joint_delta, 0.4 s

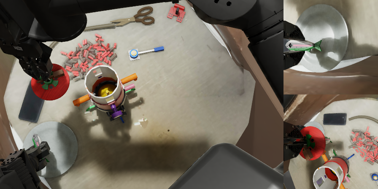R joints -110 -6 110 -65 142 -8 -77, 480 81 335, -17 18 -97, -71 -70 -1, 12. L joints -59 65 -84 -109 -74 -37 -41, 407 251 67, 34 -8 -94, 24 97 0, 26. Camera 182 20 1005, 17 -13 -98, -61 -79 0

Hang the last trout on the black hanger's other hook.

R500500500500500500500488 L574569497328361691459474
